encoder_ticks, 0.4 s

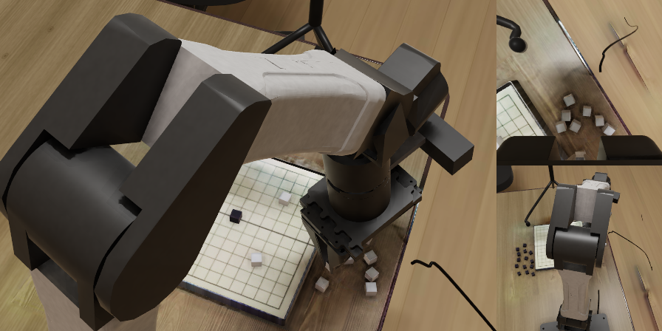R joints -21 100 63 -41 3 10, 283 -109 37, 17 -12 -98, -53 -85 1, 8. Camera -99 -167 697, 56 22 -80, 36 -93 0
1809,3189,2759,1583,2078,2167,8

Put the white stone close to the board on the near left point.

2020,3050,2700,1542,2052,2161,4
